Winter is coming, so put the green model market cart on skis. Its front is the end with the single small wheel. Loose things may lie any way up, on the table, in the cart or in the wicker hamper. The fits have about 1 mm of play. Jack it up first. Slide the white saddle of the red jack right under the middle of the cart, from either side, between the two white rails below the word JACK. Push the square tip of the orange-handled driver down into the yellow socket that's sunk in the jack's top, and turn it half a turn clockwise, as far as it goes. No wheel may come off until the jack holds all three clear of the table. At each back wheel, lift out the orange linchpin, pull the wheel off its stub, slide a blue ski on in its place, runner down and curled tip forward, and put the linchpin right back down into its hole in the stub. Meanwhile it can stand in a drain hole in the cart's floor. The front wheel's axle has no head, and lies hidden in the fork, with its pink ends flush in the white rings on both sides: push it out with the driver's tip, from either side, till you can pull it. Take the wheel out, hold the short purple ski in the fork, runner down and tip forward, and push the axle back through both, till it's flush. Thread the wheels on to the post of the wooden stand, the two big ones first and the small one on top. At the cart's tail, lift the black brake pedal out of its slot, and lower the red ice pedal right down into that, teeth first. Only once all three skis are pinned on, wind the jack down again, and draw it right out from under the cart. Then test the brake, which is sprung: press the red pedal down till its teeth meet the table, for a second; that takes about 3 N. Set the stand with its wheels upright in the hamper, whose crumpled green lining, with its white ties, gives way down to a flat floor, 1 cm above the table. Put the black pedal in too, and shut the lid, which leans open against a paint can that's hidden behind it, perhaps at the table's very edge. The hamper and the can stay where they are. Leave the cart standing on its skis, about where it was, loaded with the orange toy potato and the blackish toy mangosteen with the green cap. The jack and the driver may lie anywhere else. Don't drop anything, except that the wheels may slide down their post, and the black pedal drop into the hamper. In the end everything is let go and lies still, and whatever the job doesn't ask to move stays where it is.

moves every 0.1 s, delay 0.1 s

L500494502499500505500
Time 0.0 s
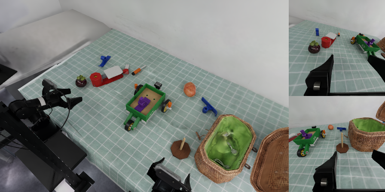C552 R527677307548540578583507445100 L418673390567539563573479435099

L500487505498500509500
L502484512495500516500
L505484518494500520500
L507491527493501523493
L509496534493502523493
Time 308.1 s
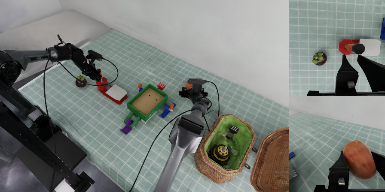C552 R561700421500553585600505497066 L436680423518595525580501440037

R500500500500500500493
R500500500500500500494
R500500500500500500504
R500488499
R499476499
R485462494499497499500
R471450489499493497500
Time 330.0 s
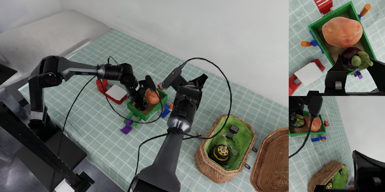C552 R543636368528565571564432537000 L496684383524597508532500405061

L502498498
L502498498
L501498499
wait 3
R506491491502505505500 L501499500500500500515
R511482482504510511500 L501499500500500500515
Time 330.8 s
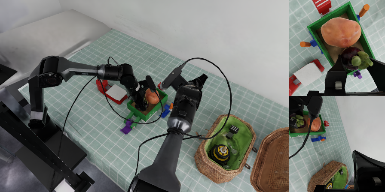C552 R544636367528565571564432536000 L496684383524597508532500405063

R523478463507519519514 L501499500500500500509
R530477449509526524513
R536482440510528524523
R537486437509528522515
R537491437508527518520 L496491499
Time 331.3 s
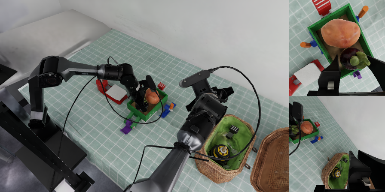C552 R557627349534565568586449506023 L497684383524597508532500405075

R537496436507526516514 L493483498
R538499436506525514519 L491477498
R538502436505524513513 L491473497
R537505436505524513518 L493481498
R538505436506524512513 L495490499
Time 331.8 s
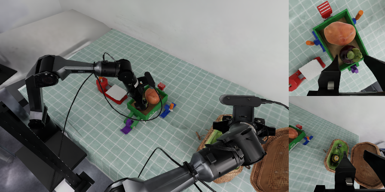C552 R574624321546567559589469465055 L495677382524597508532500405075

R539509436509525514507 L497497499
R539513437512525516500 L497498499
R539516439516526518500 L497498500
R539518442520527518500 L498498500
R533520459519523515500 L498498500
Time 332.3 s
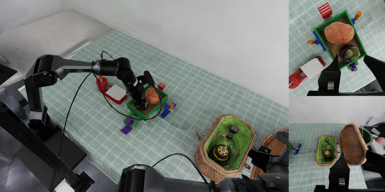C552 R591627292554568549572493430066 L495676382524597508532500405075

R527520474517518513500
R517514489510510508500
R510508495506505504500
R506503498502502501500
R504502499
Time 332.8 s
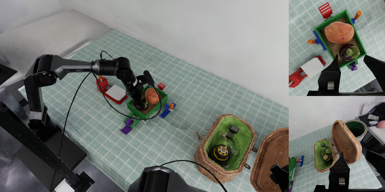C552 R598633284554568550556515419066 L494675382524597508532500405075

R504502499
R504503499
R503502499
R502501500
hold
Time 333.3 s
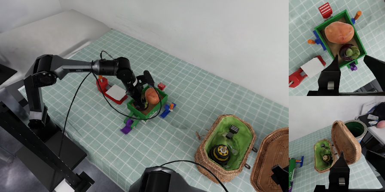C552 R599633283554567550556515418066 L494675382524597508532500405075

hold
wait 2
R506507505 L497489499
R512514510501499501500 L494477498
R517520514 L491467497
R518525517502499503500 L489462496
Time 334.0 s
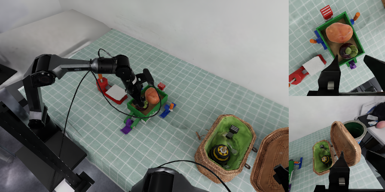C552 R602635284555567550555516418066 L493671382524597508532500405075

R517524516 L489465495
R515522515 L490470495500500499500
R509514510 L494483496
R502508507 L497493497
R490502511498496498500 L499500498
